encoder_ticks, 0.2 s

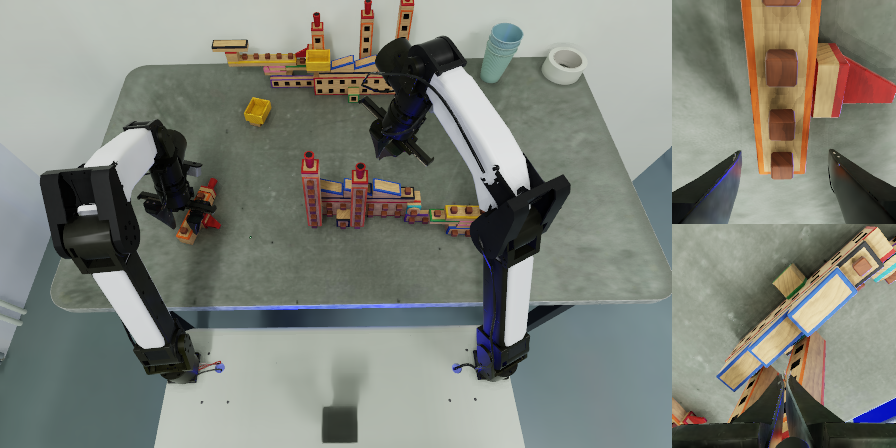R joints 27 116 128 -90 -11 74, 360 -90 212, 6 24 -97, -72 -67 -21, 0. L joints 5 110 80 -73 -5 19, 294 343 43, -26 6 -96, -25 -97 0, 53. Camera -125 -9 823, 48 1 -88, -1 -100 -1
2356,3366,3503,1021,1927,2885,0,2101,3295,2955,1222,1990,2264,53

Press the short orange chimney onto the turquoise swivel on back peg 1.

2356,3366,3503,1021,1927,2885,0,2103,3298,2936,1247,1988,2271,54
